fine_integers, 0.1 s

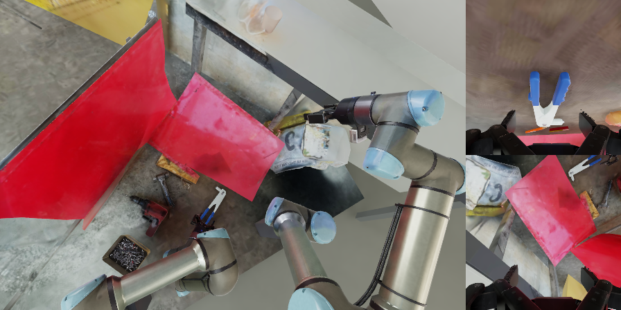R 377 -459 863, 48 1 -88, -1 100 1, 88. L 213 -87 62, 40 -62 -67, 85 52 3, 87. Camera 228 62 1422, 20 -32 -93, -43 -88 21
37657,-45867,86289,-56,26403,122,8759,21340,-8690,6222,11648,20493,-4815,8712

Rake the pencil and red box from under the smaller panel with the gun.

37657,-45867,86290,-57,26403,122,8760,21218,-7984,3955,12874,22171,-4046,8760
